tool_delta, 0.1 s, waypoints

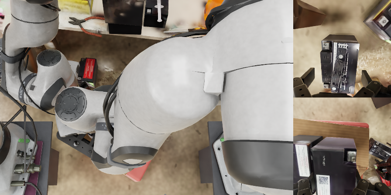R -66 894 183, 12 99 9, -87 6 50, 66. L -202 1128 310, 8 99 -13, 82 1 57, 88. Camera 1216, 7 95 29, 100 -7 0

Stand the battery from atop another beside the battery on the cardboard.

R505505519501501501460 L503501519499502500501
